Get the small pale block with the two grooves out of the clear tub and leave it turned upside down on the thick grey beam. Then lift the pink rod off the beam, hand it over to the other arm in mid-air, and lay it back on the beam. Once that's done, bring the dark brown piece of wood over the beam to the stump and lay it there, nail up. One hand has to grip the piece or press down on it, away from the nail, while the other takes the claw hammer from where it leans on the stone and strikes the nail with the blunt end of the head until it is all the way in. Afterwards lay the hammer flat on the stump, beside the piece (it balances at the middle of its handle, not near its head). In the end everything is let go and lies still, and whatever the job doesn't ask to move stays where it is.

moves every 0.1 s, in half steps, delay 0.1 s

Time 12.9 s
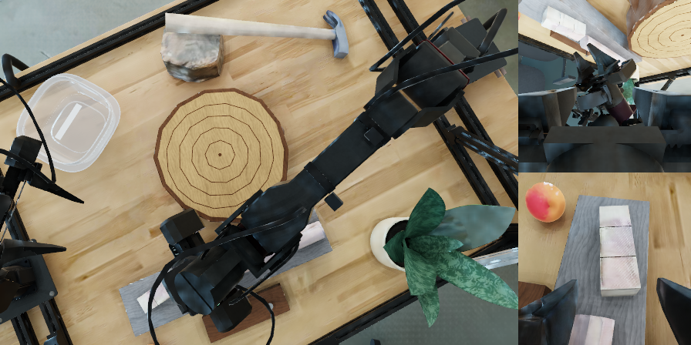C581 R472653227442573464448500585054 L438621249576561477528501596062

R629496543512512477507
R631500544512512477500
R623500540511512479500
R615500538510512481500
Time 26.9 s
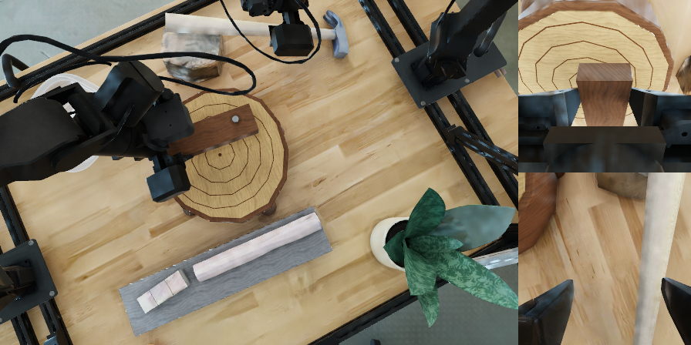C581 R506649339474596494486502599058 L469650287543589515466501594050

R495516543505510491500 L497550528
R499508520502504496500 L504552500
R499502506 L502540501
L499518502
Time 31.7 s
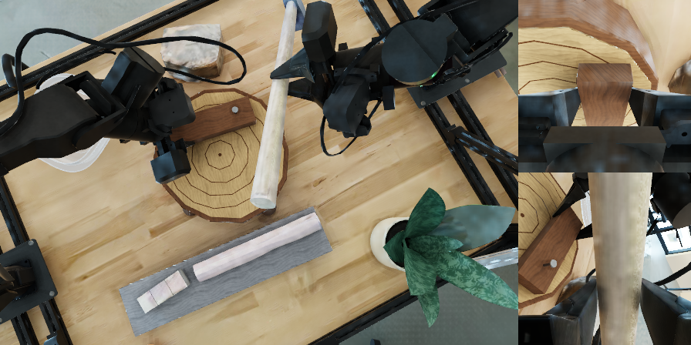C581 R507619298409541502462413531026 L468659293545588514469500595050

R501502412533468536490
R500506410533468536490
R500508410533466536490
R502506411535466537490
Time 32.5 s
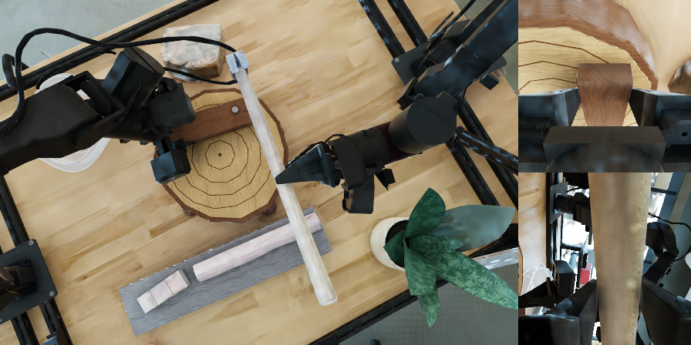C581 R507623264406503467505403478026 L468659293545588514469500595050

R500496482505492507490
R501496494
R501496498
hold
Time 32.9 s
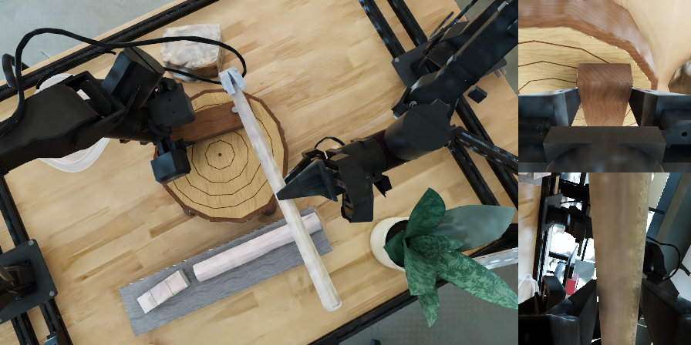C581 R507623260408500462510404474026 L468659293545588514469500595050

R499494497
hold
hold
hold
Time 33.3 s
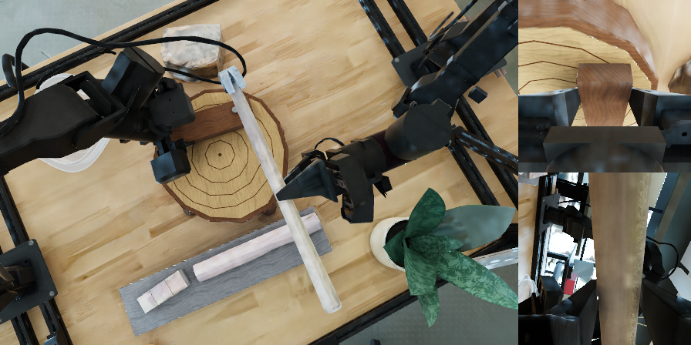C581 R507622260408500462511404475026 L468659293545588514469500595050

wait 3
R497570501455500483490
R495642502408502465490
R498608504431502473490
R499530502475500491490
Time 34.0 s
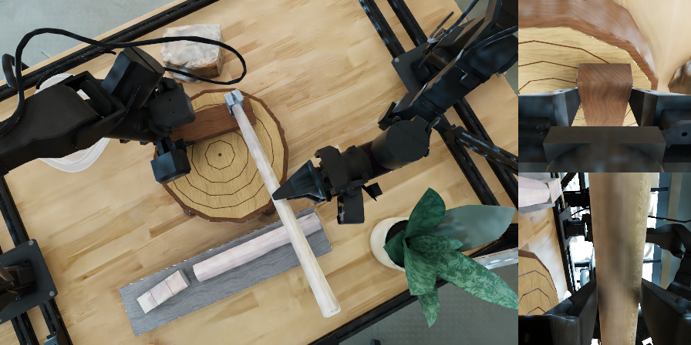C581 R506637260407498464498401511027 L468659293545588514469500595050

R499486502509500505474
R502472501519500508474
R502444501529502513474
R500430500540502519490
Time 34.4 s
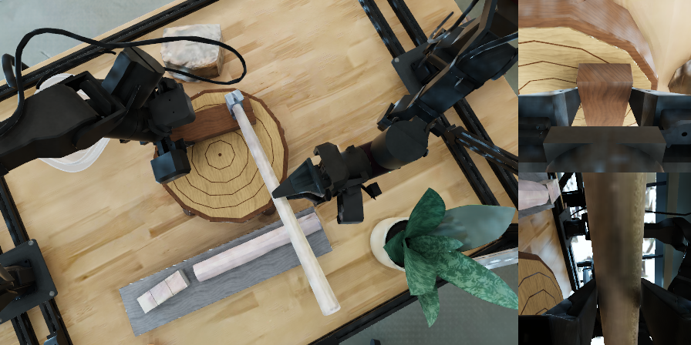C581 R506636261407499464499400507026 L468659293545588514469500595050

R500436500535502516490
R502454501526500511490
R500476500511500506490
R501494498
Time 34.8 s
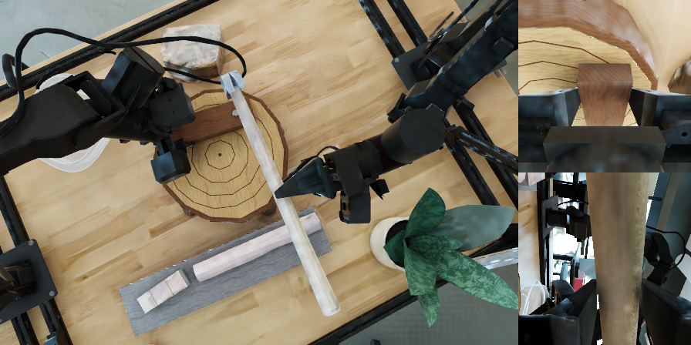C581 R506625261407497464509401485026 L468659293545588514469500595050

hold
hold
hold
hold
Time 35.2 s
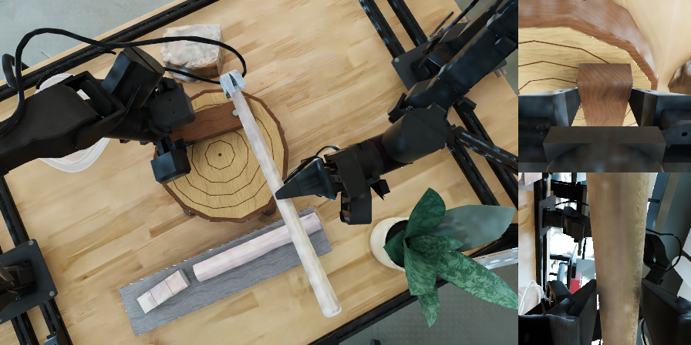C581 R506624260407496463510402485026 L468659293545588514469500595050

L500502500499500502517
L500502500499500502517
L500502500500500500515
L499496502
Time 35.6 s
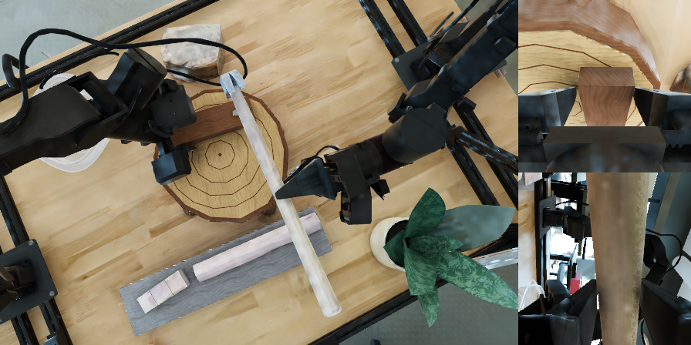C581 R506625260407497463510402485026 L468661292544589513469501595064

hold
hold
hold
R498504504506496497490 L494482499
R497506505513492493490 L490464497499500497500
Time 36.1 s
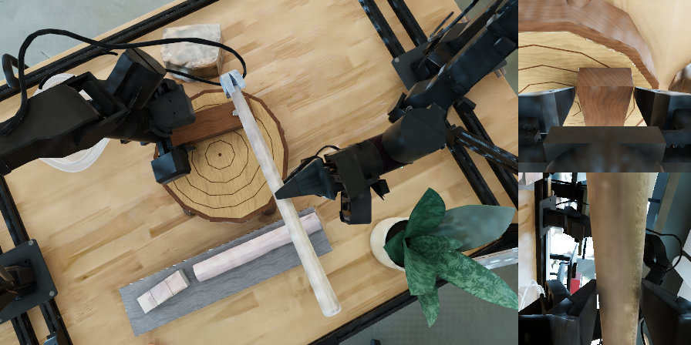C581 R506625261407497463509402485026 L468660293544589514468501595066

R493514510525482486490 L467448494504502484500
R491522513534476482490 L447444490508504472500
R490528515541472479490 L425450488513508459500
R490530515543470478490 L413454486515512449500
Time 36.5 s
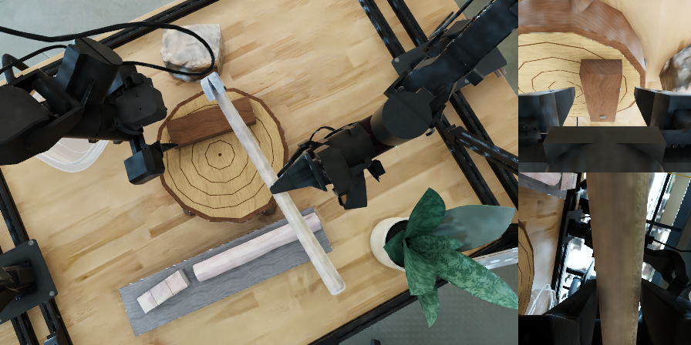C581 R505629263413515453501405468026 L460650292555582516470502595066

R491528518544470476490 L413460486515512449500
R491528518546468477490 L420462485514510453500
R492526519544468476490 L442472490511508465500
R494528520544470476490 L459480492509506475500
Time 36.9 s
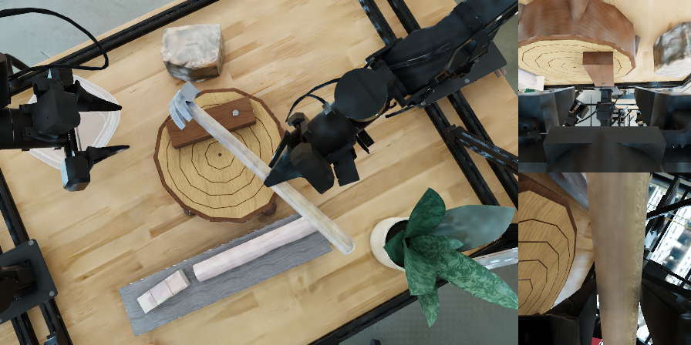C581 R503635268429545446495420440026 L444642289580557518476502597066

R497530519544470476490 L482490495504502488500
R498528517544470476490 L493498496
R501524516544470476490
R501524519546470477490
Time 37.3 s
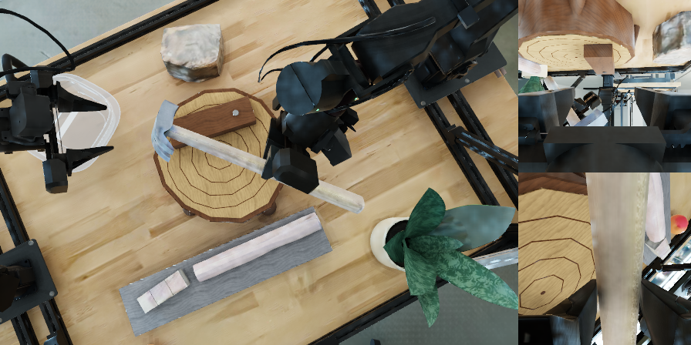C581 R503641272451572451498442418026 L440640289585550519477501597066

R503526520545470474490
R504524518545470474490
R506524519544470476490
R508524520544470476490
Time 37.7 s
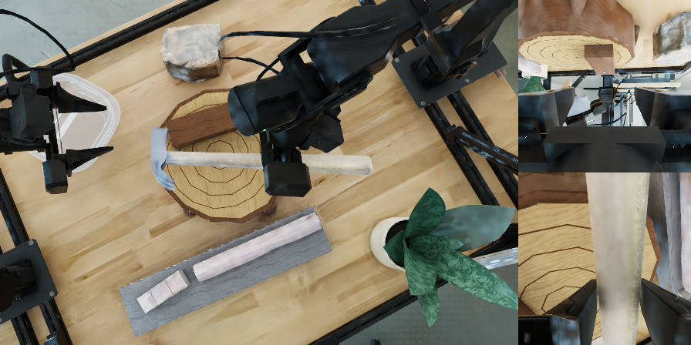C581 R504646275475591468509470405026 L440640289585550519477501597066

R508526520544472476490
R507528517543474478490
R503546511526484484490
R500560504510492494490
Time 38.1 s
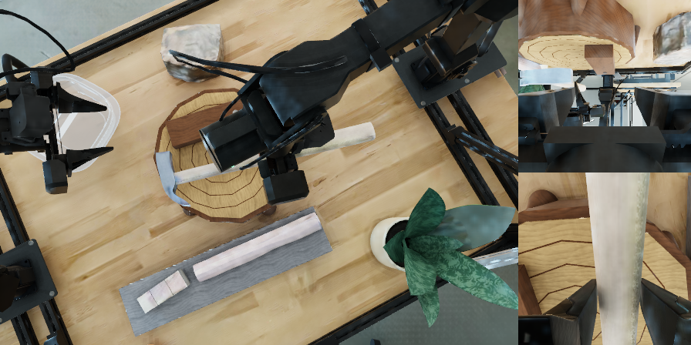C581 R505651279493600493525494403026 L440640289585550519477501597066

R499556502
R501542498
R501520498
R504508500
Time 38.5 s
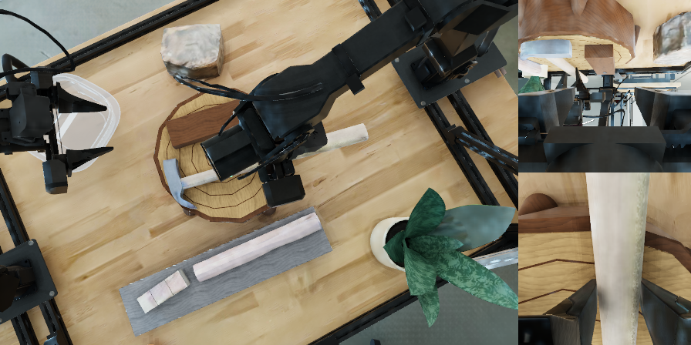C581 R505660279495600495526496404026 L440640289585550519477501597066

hold
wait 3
R502502501501500498525
R500500500501500498525
R500500500500500500522
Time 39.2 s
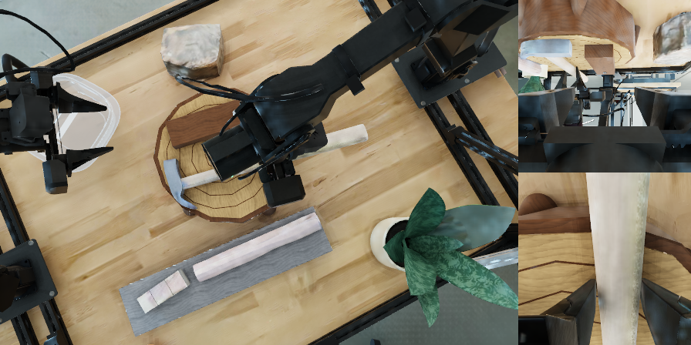C581 R505661279495600494527496404037 L440640289585550519477501597066

R502502501500500500505
hold
hold
hold
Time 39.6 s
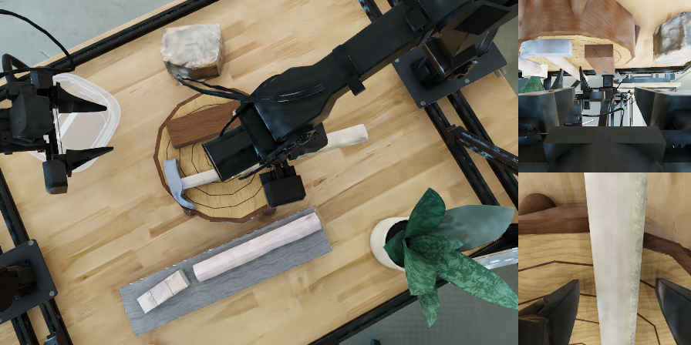C581 R505661279495600494527496404050 L440640289585550519477501597066

R502484501
R504470502
R507450508494500511500
R512438515490500519500
R519436524480500533500
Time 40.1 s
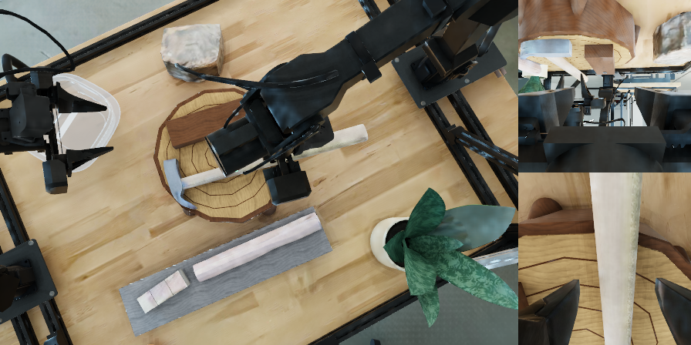C581 R506654280491599493527495404050 L440640289585549519477501597066

R524440528475500543500
R524448528475500543500
R523452526477500540500
R517464518482500529500
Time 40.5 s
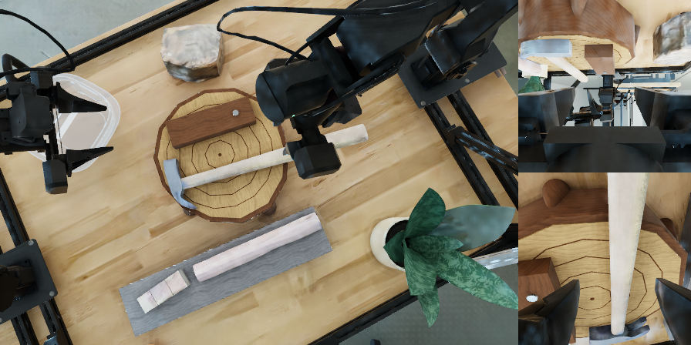C581 R510643286465591478529488405050 L440640289585549519477501597066

R513474514490500519500
R506486506495500509500
R502494501
R500498500
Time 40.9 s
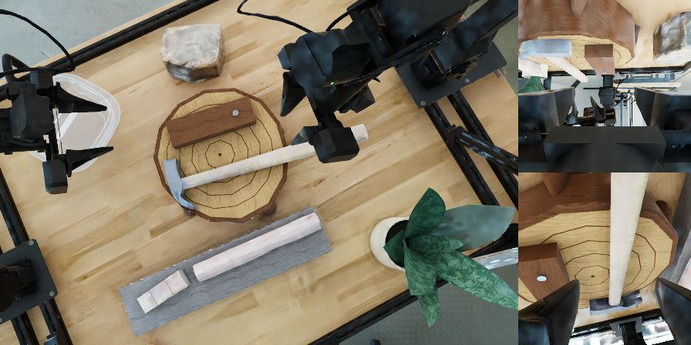C581 R512639288455585472530485406050 L440640289585549519477501597066

hold
hold
hold
hold
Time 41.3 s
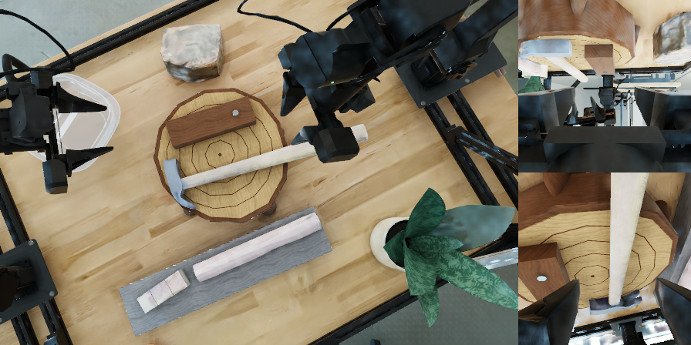C581 R512639288455585472530485406050 L440640289585549519477501597066

hold
hold
hold
hold
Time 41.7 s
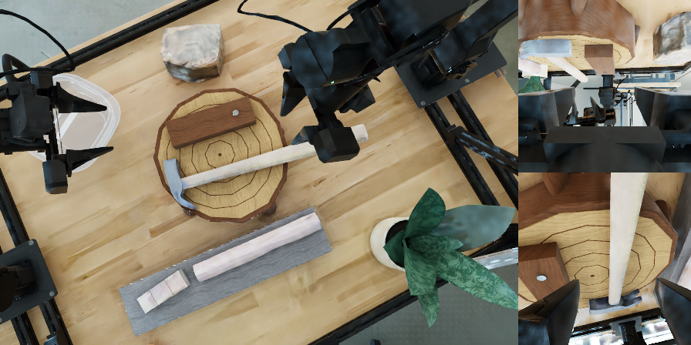C581 R512638288455584471530485406050 L440640289585549519477501597066

hold
hold
hold
hold
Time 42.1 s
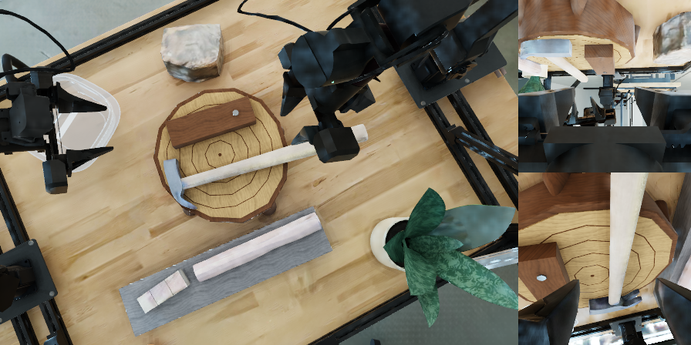C581 R512638288455584471530485406050 L440640289585549519477501597066

done
